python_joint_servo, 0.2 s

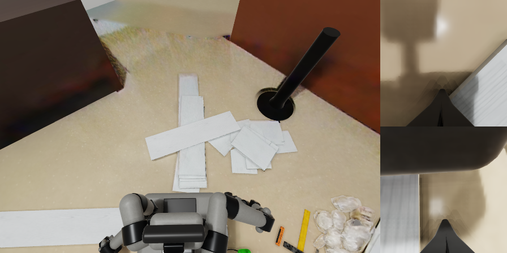R joints 7 69 -44 -70 2 -52 -33, 156 -279 18, 6 77 -64, 100 -7 0, 0. L joints -1 -11 131 -92 19 72 7, -92 423 14, -1 21 -98, 71 69 14, 0. Camera 34 -36 1331, 49 -3 -87, -2 -100 2
right.servo_j([0.115, 1.204, -0.769, -1.224, 0.039, -0.911, -0.576])
right.gripper.move(0.000)
left.servo_j([-0.012, -0.199, 2.279, -1.603, 0.332, 1.251, 0.118])
left.gripper.move(0.000)

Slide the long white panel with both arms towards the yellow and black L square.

right.servo_j([0.112, 1.206, -0.773, -1.229, 0.041, -0.904, -0.577])
left.servo_j([-0.013, -0.196, 2.284, -1.598, 0.335, 1.262, 0.113])
